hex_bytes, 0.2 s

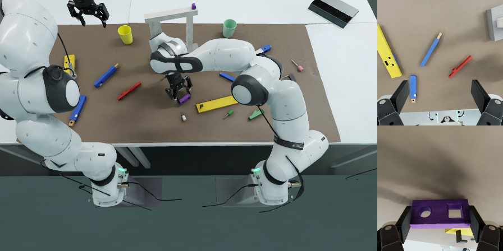R -25 1014 599, 35 84 -43, 78 -1 62, 71. L -406 699 776, -2 100 -2, 100 2 -9, 88. Camera 1034, 0 92 40, 100 0 0

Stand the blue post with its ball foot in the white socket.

800800800800800800A40800800800800800800009
